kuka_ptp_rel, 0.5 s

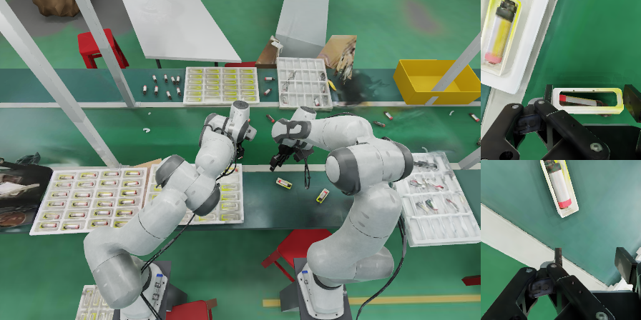R joints -3 19 14 -125 19 131 -44, 487 -214 87, -24 28 -93, -60 71 37, 60. L joints -56 59 34 -74 -31 119 52, 618 -19 31, -3 7 -100, 93 36 -1, 75. Camera -164 -5 1203, 53 -3 -85, -2 -100 2

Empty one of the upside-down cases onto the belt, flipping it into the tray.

R: PTP_REL {A1 4.11, A2 -7.61, A3 -2.09, A4 -15.47, A5 -15.25, A6 16.98, A7 -1.61}
R: GRIP(58.9)
L: PTP_REL {A1 -3.32, A2 -1.97, A3 3.30, A4 0.31, A5 0.87, A6 -15.20, A7 -27.36}
L: GRIP(34.1)
